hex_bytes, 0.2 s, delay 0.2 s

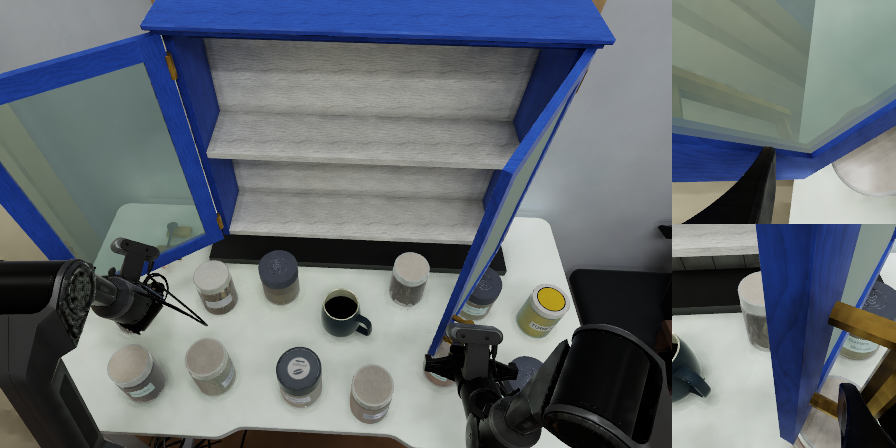R 225 755 336, 8 52 85, 100 0 -10, 15. L -424 773 463, -54 61 58, 78 61 9, 99. Camera 965, 0 79 62, 100 0 0

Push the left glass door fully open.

7FE7CE7FC82C8177E5B337EB7F67F98047E97F3001
